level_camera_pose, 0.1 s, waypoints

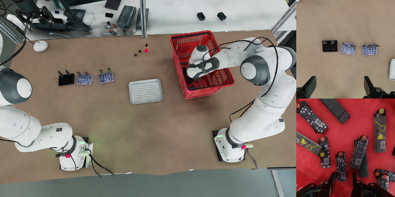R 298 1133 674, -5 100 -3, 70 2 -71, 35. L -570 635 706, 1 100 -1, 99 -1 15, 88. Camera 1166, -1 91 41, 100 1 0
R575783419495600497570502429035 L357659426501600499599499515088

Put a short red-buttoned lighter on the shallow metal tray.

R574786420494600499570504429036
